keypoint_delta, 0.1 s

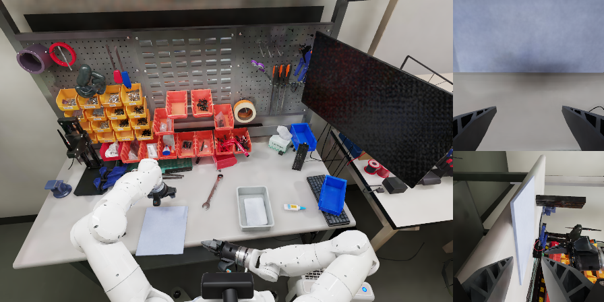R -90 1009 431, -91 20 35, -21 -98 2, 28. L -308 990 659, -1 97 25, -100 0 -4, 66. Camera 1058, 0 71 70, 100 0 0

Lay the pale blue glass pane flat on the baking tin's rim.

R459551464492474507505463507 L499450506493493520502494521
